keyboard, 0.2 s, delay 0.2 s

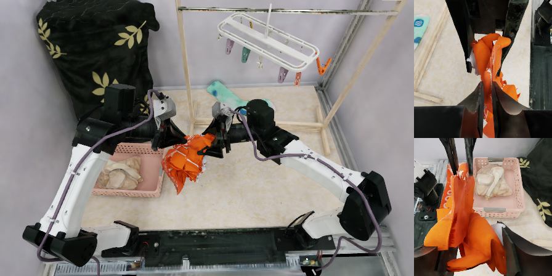R -33 635 410, -99 12 -4, -3 4 100, 47. L -83 576 396, 92 35 17, 18 1 -98, 9. Camera 932, -2 83 56, 100 2 0

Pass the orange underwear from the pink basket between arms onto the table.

R> x43 L> x9
